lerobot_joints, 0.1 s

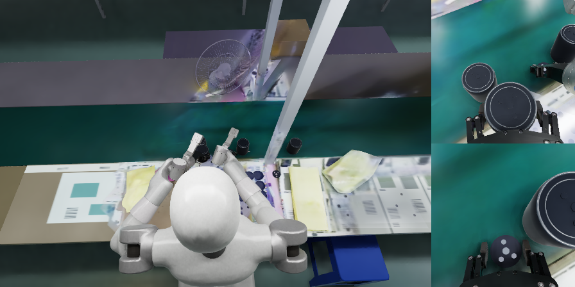R joints 33 -2 -36 -61 67 24 -69, 565 -93 11, 53 -25 -81, -43 -91 0, 51. L joints -19 25 37 -105 -44 52 18, 503 63 122, 68 -36 -64, -46 -89 0, 70. Camera -93 -13 1235, 50 0 -86, -1 -100 -1
{"right_j1.pos": 32.8, "right_j2.pos": -2.2, "right_j3.pos": -36.3, "right_j4.pos": -60.5, "right_j5.pos": 67.5, "right_j6.pos": 24.3, "right_j7.pos": -69.4, "right_grip.pos": 72, "left_j1.pos": -18.6, "left_j2.pos": 25.2, "left_j3.pos": 36.5, "left_j4.pos": -105.0, "left_j5.pos": -43.5, "left_j6.pos": 52.2, "left_j7.pos": 17.6, "left_grip.pos": 99}

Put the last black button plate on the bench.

{"right_j1.pos": 32.7, "right_j2.pos": -2.1, "right_j3.pos": -36.3, "right_j4.pos": -60.4, "right_j5.pos": 67.5, "right_j6.pos": 24.2, "right_j7.pos": -69.3, "right_grip.pos": 54, "left_j1.pos": -18.6, "left_j2.pos": 25.2, "left_j3.pos": 36.5, "left_j4.pos": -105.0, "left_j5.pos": -43.5, "left_j6.pos": 52.2, "left_j7.pos": 17.6, "left_grip.pos": 77}
